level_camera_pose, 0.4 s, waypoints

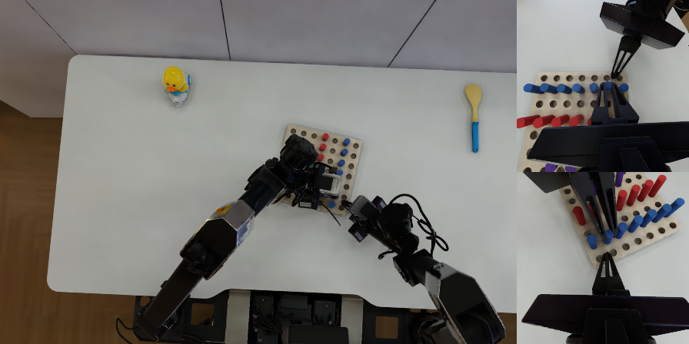R 210 1275 103, -59 62 52, 65 -2 76, 0. L 177 1256 130, 78 60 -17, -21 0 -98, 12. Camera 1302, 0 99 14, 100 0 0
R553819276441562552565498576000 L544814282578560483479500402012

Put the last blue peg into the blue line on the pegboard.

R553821275442564550564499576000 L544814282578560483479500402027
